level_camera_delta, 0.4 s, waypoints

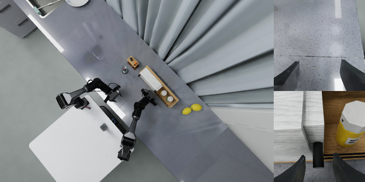R 137 1224 102, 57 65 51, 67 0 -75, 32. L -151 1184 57, 54 71 -45, -66 2 -75, 55. Camera 1299, 0 100 10, 100 0 0

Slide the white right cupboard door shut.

R501499501500501500468 L500500500500500500501
